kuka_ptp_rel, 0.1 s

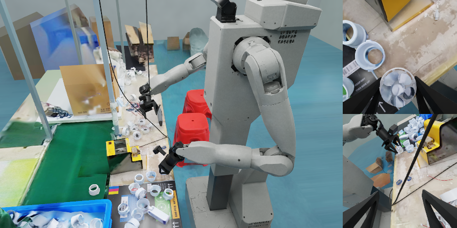R joints -4 -51 27 85 -35 -7 77, 428 -237 152, -12 94 -32, 92 -3 -40, 71. L joints -20 19 -16 -112 -16 55 30, 385 129 51, 38 -28 -88, -62 -79 -1, 52. Torso joints -205. Base. Camera 458 1026 1024, -11 -82 -56, -99 13 0

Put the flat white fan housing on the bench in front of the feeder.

R: PTP_REL {A1 -1.47, A2 0.00, A3 0.81, A4 -0.64, A5 2.66, A6 1.72, A7 -0.53}
R: GRIP(72.4)
L: PTP_REL {A1 0.02, A2 -0.66, A3 -0.38, A4 1.60, A5 0.16, A6 -1.17, A7 -0.09}
L: GRIP(44.7)
